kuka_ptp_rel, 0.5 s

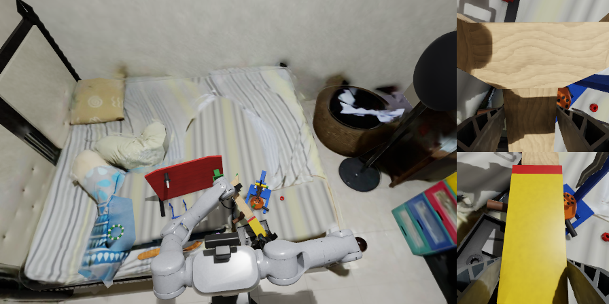R joints -57 -14 -28 -131 45 0 -63, 203 -207 178, 70 7 -71, 40 -86 31, 53. L joints 50 -82 -34 -85 -123 9 82, 431 -85 227, 23 -24 -94, 41 -86 32, 44. Camera -106 -20 1524, 55 -4 -84, -10 -99 -2

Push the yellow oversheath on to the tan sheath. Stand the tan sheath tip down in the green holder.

R: PTP_REL {A1 0.28, A2 0.08, A3 0.05, A4 1.04, A5 -0.65, A6 -0.77, A7 1.62}
R: GRIP(12.8)
L: PTP_REL {A1 -0.32, A2 0.39, A3 0.47, A4 -0.12, A5 -0.48, A6 -0.33, A7 -0.23}
L: GRIP(0.0)
